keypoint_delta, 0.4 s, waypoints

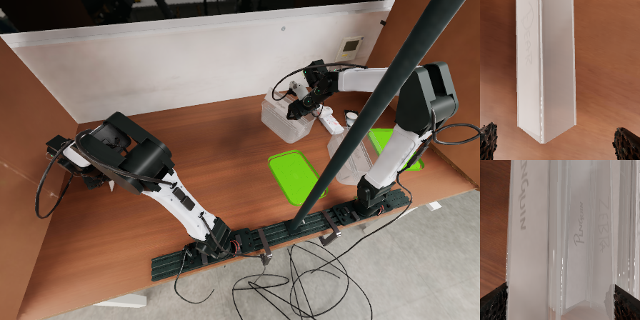R 231 536 663, -30 87 39, 81 2 59, 61. L -457 593 392, -22 89 39, 85 -2 52, 75. Camera 667, 0 79 61, 100 0 0

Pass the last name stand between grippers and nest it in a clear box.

R503504503509503506504500497 L489504500498501501493499492
